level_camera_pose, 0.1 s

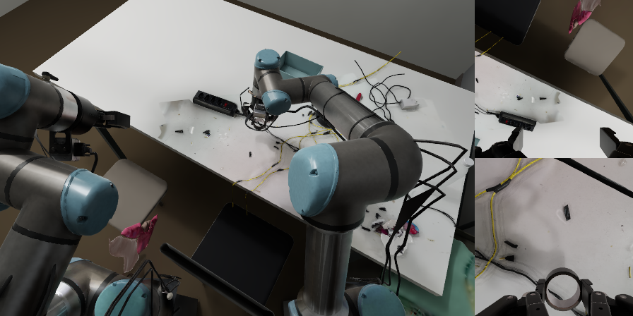R 101 866 643, 0 100 -1, -98 1 20, 45. L -300 526 383, 2 88 48, -100 1 3, 88. Camera 952, 1 87 49, 100 -2 0
R525716411500600499402501520045 L425631346502588548400501503088

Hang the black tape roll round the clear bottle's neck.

R550705404500600499403501524005
